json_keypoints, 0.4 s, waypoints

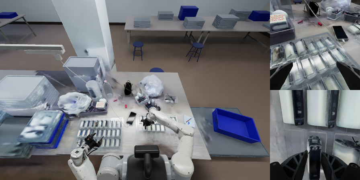R 408 -53 39, -10 26 -96, -3 -97 -26, 22. L 259 394 174, 76 -32 -56, -37 -93 2, 80. Camera -46 59 1202, 64 0 -76, 1 -100 0
{"right": {"points": [420.1, -83.8, 154.2, 409.1, -32.1, 44.4, 407.9, -73.0, 33.4]}, "left": {"points": [167.0, 432.8, 241.2, 240.0, 348.1, 175.1, 277.3, 440.5, 173.1]}}

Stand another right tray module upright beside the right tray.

{"right": {"points": [419.7, -82.2, 202.5, 408.7, -38.4, 90.6, 407.9, -63.4, 83.9]}}
